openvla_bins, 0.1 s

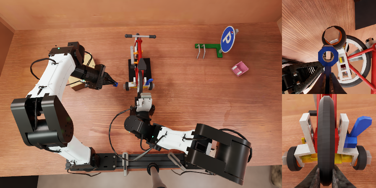R -3 3 710, -9 -83 55, 99 -2 13, 15. L -119 -48 690, 73 25 63, 25 -96 10, 6. Camera 786, -2 -32 -95

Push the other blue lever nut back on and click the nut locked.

128 128 128 128 128 128 21 133 128 128 115 137 110 0
